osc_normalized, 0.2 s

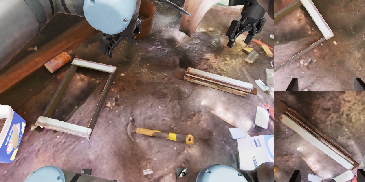R 502 -425 227, -31 1 -95, 32 -94 -11, 88. L 415 49 287, 14 14 -98, 68 -73 -1, 88. Camera 6 1 701, 51 -2 -86, -1 -100 2

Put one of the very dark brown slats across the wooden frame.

[-0.072, 0.110, -0.150, 0.036, -0.146, 0.432, -1.00, 0.044, -0.276, -0.166, -0.071, 0.064, 0.240, -1.00]
